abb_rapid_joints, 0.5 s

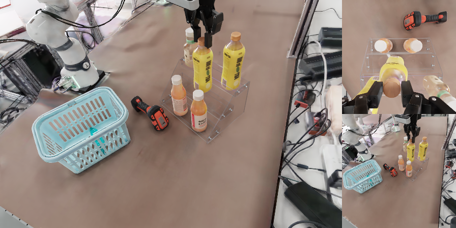R joints 2 21 -4 -78 1 99 116, 671 -14 357, 0 0 -100, -89 46 0, 30. Camera 867 -620 748, -34 56 -76, 91 39 -12
MoveAbsJ [1.7,21.1,-3.6,-77.8,1.3,98.8,116.3], vmax, fine, tool0;
g_MoveTo 30.5;

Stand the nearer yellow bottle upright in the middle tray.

MoveAbsJ [1.9,20.8,-3.6,-84.6,1.3,105.5,116.4], vmax, fine, tool0;
g_MoveTo 0.0;
